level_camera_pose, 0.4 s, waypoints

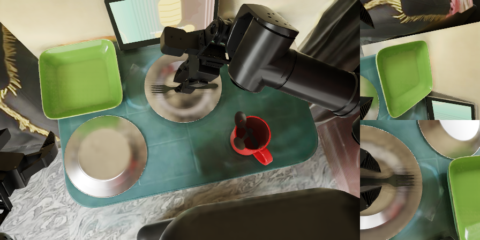R 1 727 295, -45 89 -10, -6 8 99, 21. L -326 648 155, 7 59 81, 100 -3 -7, 94. Camera 783, 0 96 26, 100 0 0
R500682324455589490494508599021 L418662289507559581600497493094

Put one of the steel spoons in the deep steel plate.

R520679336454589504516504599028
